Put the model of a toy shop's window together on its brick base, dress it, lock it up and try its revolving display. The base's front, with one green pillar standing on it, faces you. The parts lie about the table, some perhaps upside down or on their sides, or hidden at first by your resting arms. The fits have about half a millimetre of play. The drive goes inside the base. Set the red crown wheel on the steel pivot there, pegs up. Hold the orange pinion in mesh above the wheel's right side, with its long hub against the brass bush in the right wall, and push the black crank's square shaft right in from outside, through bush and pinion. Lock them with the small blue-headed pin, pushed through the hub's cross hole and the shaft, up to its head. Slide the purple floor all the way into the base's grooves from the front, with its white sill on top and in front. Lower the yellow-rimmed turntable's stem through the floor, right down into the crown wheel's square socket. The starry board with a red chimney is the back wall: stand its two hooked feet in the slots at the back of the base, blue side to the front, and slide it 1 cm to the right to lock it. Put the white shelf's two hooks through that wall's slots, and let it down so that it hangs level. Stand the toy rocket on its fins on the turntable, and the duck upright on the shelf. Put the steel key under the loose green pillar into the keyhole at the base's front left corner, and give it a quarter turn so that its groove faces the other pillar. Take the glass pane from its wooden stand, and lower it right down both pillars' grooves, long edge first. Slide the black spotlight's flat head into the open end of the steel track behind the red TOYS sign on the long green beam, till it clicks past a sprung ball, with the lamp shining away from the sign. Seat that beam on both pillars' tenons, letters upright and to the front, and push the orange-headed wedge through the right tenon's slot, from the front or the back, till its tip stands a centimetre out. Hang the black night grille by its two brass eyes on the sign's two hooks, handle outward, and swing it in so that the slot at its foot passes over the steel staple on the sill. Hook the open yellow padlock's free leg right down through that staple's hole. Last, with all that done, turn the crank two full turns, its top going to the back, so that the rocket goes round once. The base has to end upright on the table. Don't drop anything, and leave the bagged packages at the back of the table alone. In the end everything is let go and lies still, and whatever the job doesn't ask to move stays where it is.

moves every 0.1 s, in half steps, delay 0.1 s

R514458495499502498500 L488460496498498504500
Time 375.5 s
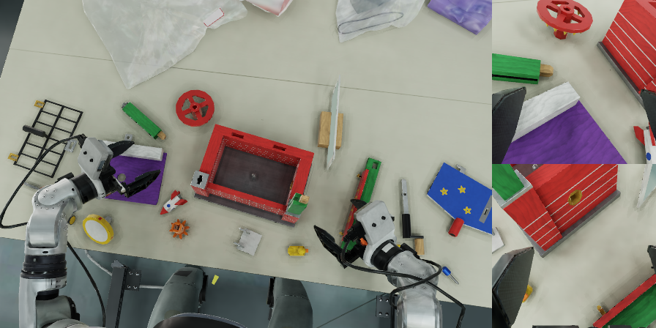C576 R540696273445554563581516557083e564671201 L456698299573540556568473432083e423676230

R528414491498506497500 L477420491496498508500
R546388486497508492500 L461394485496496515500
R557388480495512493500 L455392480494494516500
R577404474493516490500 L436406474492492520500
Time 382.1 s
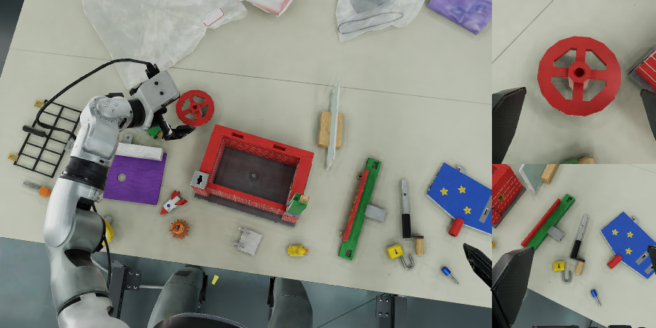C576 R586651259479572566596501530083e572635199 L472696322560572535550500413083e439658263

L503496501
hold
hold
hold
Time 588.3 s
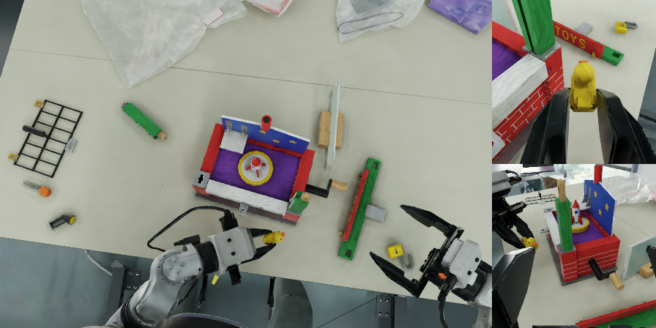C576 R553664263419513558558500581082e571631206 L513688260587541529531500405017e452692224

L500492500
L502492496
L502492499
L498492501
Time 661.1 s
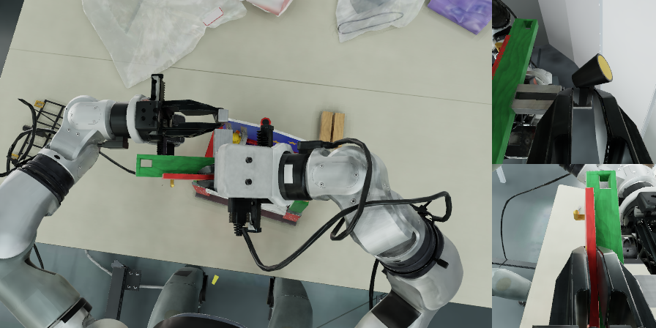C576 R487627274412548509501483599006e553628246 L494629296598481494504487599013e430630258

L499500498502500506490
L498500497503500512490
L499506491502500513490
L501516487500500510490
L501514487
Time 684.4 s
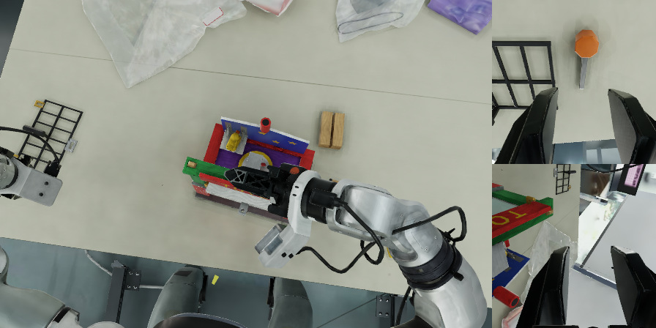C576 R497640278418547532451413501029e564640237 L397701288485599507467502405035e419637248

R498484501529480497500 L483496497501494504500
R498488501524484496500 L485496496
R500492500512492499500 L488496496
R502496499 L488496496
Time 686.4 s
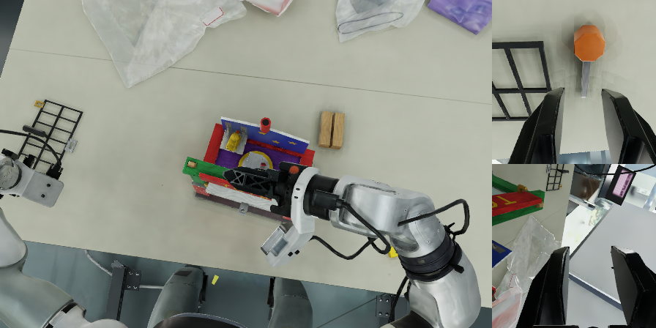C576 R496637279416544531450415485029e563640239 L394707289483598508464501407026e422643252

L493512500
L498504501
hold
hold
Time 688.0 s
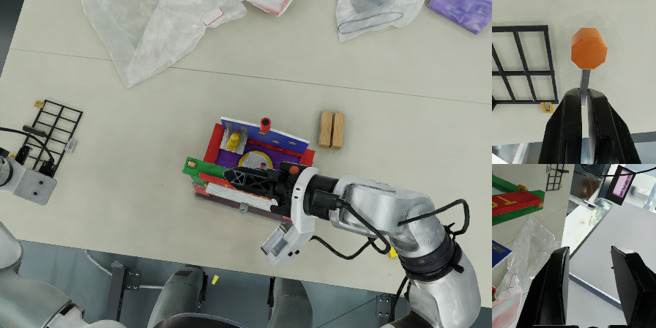C576 R496637279416544531450415485029e563640239 L393702289484598509464502407004e421641251

hold
hold
hold
hold
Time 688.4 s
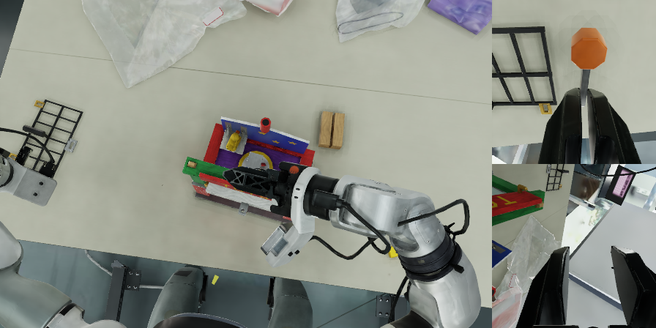C576 R496637279416544531450415485029e563640239 L393702289484598508464501407004e421641251

hold
L538474503507514495497
L575450504513526491497
L604438499514538488497
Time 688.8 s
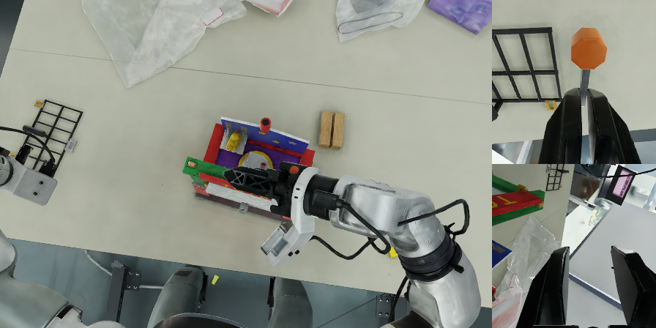C576 R496637279416544531450415485029e563640239 L397696290487598515460508409004e419637247

L616448496509544492497
L620440502512546489497
L622436504515546490497
L623432506515546490497
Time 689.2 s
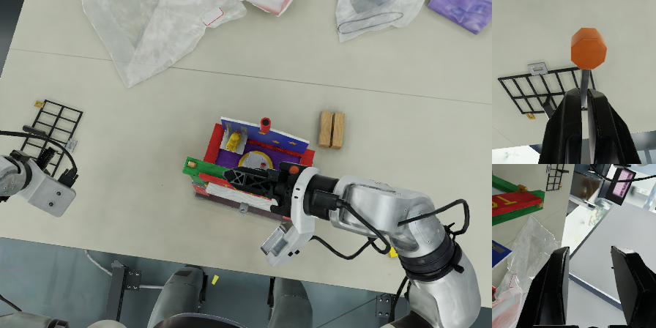C576 R496637279416544531450415485029e563640239 L416686289497597523440517422004e415631237

L621428507517546489497
L620426505517544489497
L623424503516544484497
L624424500516544484497
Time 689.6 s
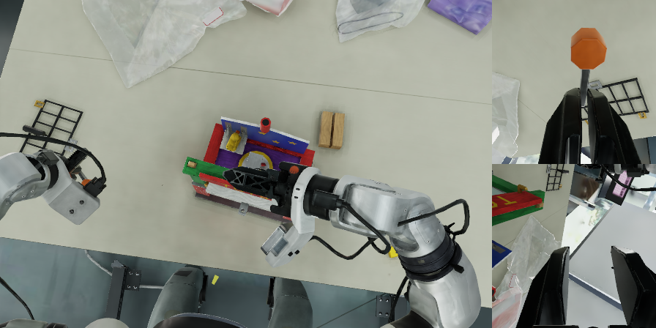C576 R496637279416544531450415485029e563640239 L434675290509595531424527440004e415630235

L624422500517544486497
L624422500517544486497
L623422499515544487497
L621424497514544485497
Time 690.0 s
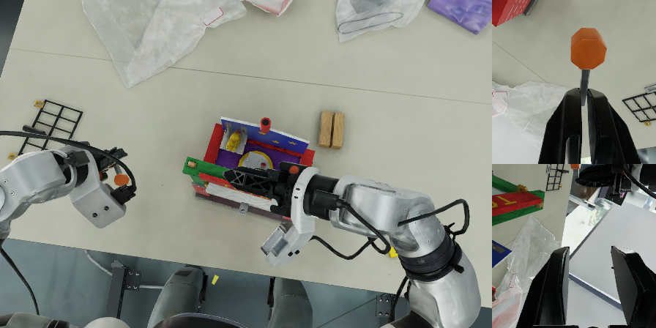C576 R496637279416544531450415485029e563640239 L451664291522591536415536460004e417628238

L620422495514544485497
L617422497516544484497
L616420496516544484497e543486556
L616420496516542484497e550486555
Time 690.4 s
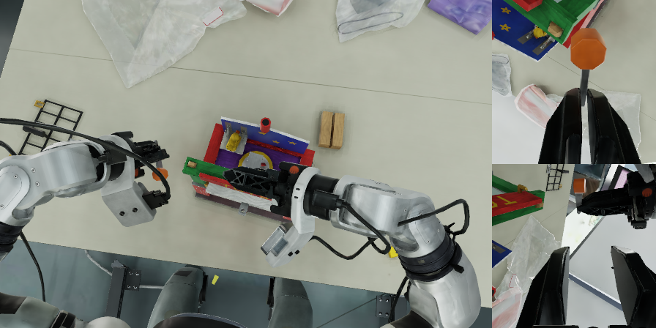C576 R496637279416544531450415485029e563640239 L473651292538585536411544489004e424623247

L619414494518542483497
L579432495514528485497
L537464494506516491497
L511484495501506494497
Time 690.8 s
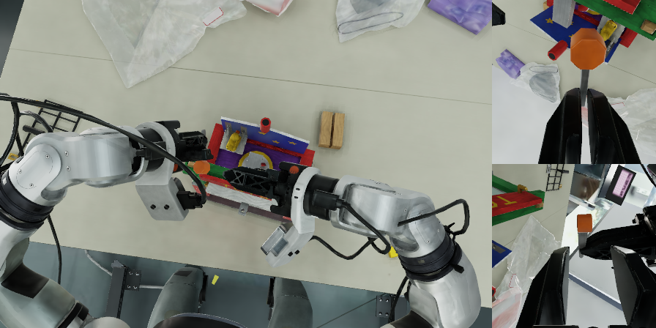C576 R496637279416544531450415485029e563640239 L486642293548581535413549507004e431621254

L512490492501506494497
L512492492499504496497
L512492492499506496497
L508494494
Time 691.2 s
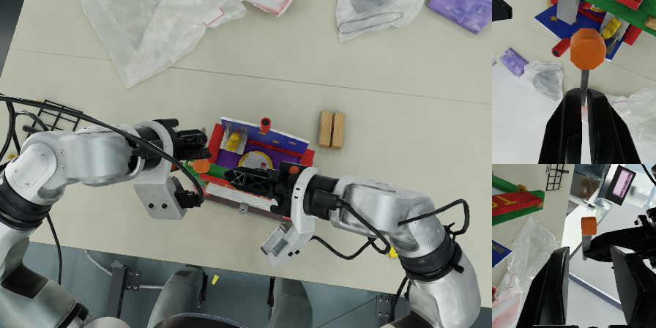C576 R496637279416544531450415485029e563640239 L487641292550580534414550508004e431621254

L505496497
hold
hold
hold
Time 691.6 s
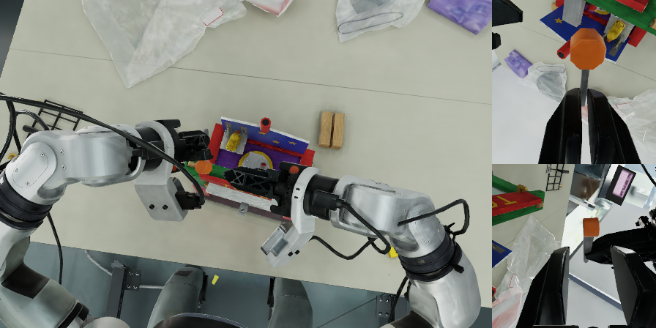C576 R496637279416544531450415485029e563640239 L488640292551579533414551509004e431621254

R482506505
R468512510
R464514515
R470514516
R476512514
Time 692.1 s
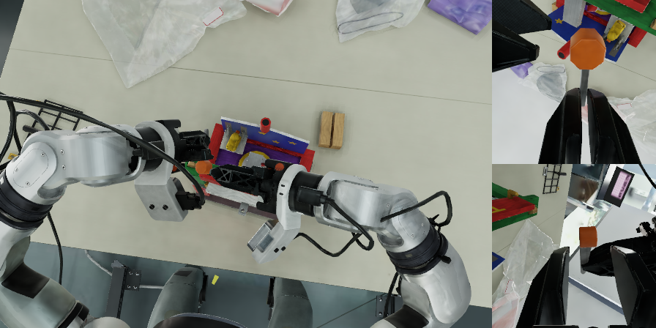C576 R491639280415544530451414485029e561642242 L488640292551580533414551509004e431621254

R479510512
R482508510
R487506506502500496500
R490506507
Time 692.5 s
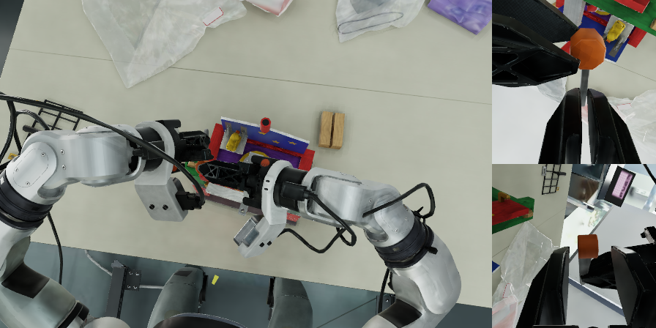C576 R488640281415544530451414486029e559642244 L488640292551580533414551509004e431621254

R490508507
R488510508
R490506507
R495504506
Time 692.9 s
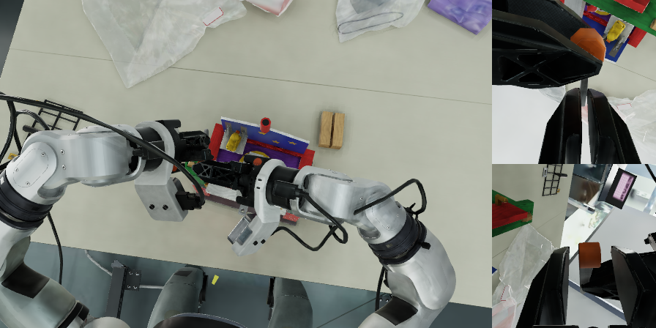C576 R486642282415545529450415485029e558642245 L488640292551580533414551509004e431621254

hold
R499500503502502499471
R498500501502502499471
R498500501502500499483
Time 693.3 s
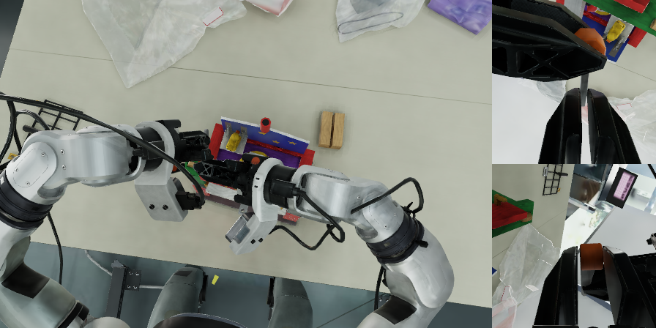C576 R486642282416545530450415485015e557643245 L488640292551580533414551509004e431621254

R501498502502500499486
R501498502500500500486
R500498500500500500486
hold
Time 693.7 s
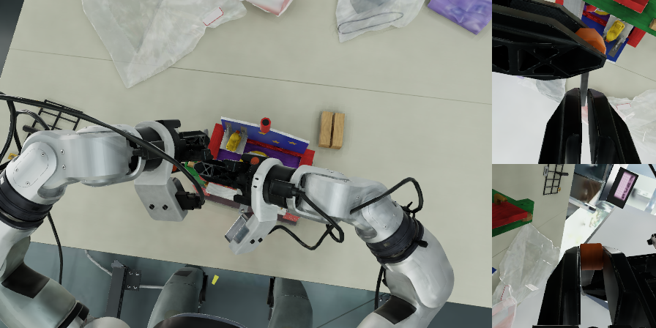C576 R486642282416545530449415485014e557642245 L488640292550580533414551509004e431621254

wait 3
L500500500500500500514
L500500500500500500514
L500500500501500502511
hold
hold
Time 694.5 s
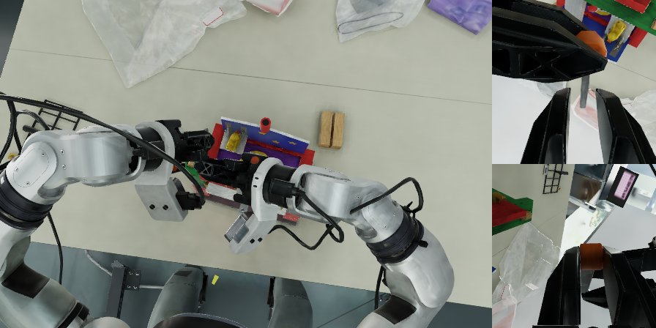C576 R486642282416545530449415485014e557642245 L488640292551580533414551509017e431621254

hold
hold
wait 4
L489486495
L480470489
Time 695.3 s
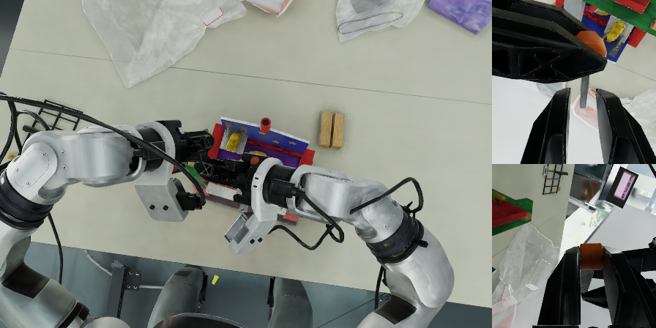C576 R485642282416545530449415485014e558643245 L487640292550580534414550509017e431621254

R509496492498504508490 L478462481
R517490486497506517490 L478460481
R531484474497510524490 L489478483495502496500
R535480466498510526490 L501492487492504496500
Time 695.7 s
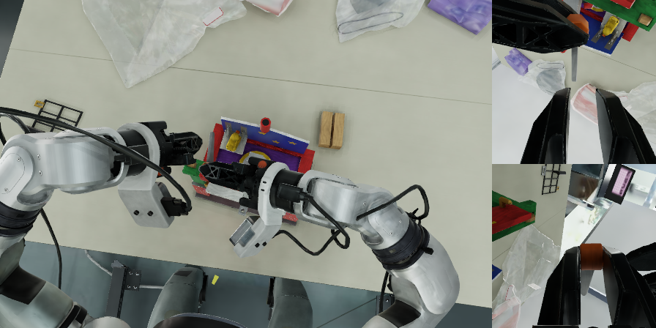C576 R488642281414541531453412488014e560644242 L484634289549580534414549509017e430619252

R546486457498510526490 L510504486492506496500
R549490452498508526490 L514506485492506496500e501490494
R553496449500506524490 L519510482491508497500e504490495
R552500445503504525490 L521516481489510498500
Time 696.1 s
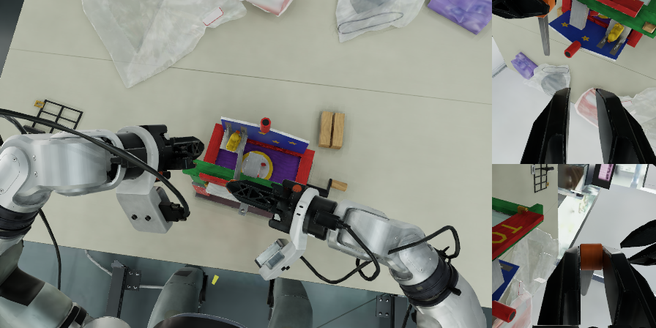C576 R497642275412530537466406495014e568647229 L486633287552580531415551511017e430619252

R550506446503504525490 L521520481486510497500
R550512446504504524490 L526516478485512496500
R545518450506504523490 L526516478485510496500
R544526455508504519490 L525516476485510496500
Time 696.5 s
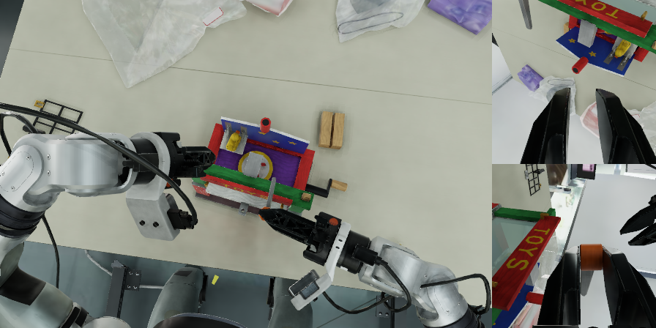C576 R507646266411517541481402501015e573649211 L489636284555581523416553513017e431618252

R539534461510504518490e483566436 L525516476485510496500
R536546468507506517490e473576443 L525516476485510496500
R530562477503508515490 L526514478485510496540
R521570481498506511490 L524514479487510495540
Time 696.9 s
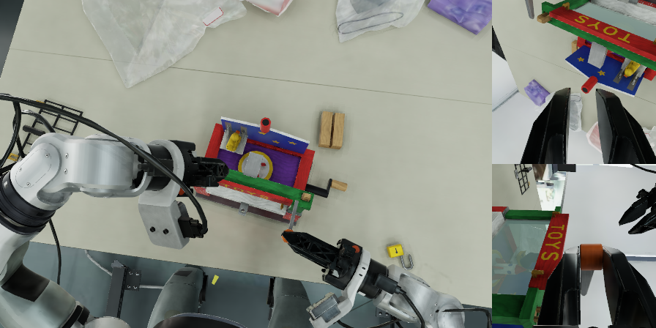C576 R515654260412502547497400498015e569660199 L494638280557581514418556514030e433618254

R508552487496502505490 L516510484491508497529
R506532501 L516510484491506497510
R505520514 L519510482488508496500
R503514512 L526514478485510496500
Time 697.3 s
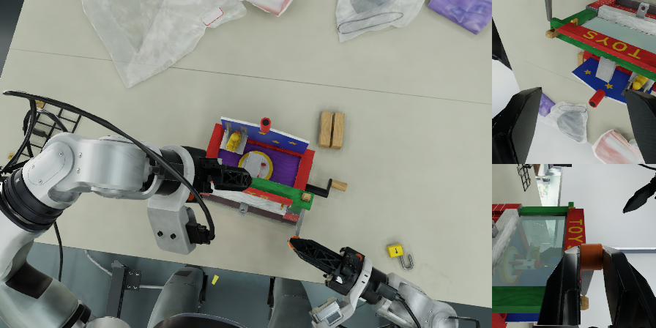C576 R517659260412500548499400498015e566666196 L497640277559581508420557516060e434618255

R499514503 L526514478485510496500
R497512495 L521512478487510495500
R497508495 L518510480488508496500
R497508495 L516508484491506497500
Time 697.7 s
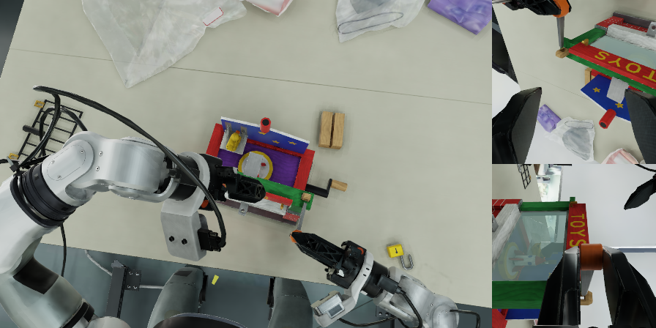C576 R518660261412500548499400498015e567666198 L501642274560580500421559517060e436619257

R497508495 L511504488492504498500
R497506495 L510506490492504498500
R498504497 L510506490491504497500
L512506489491504497500
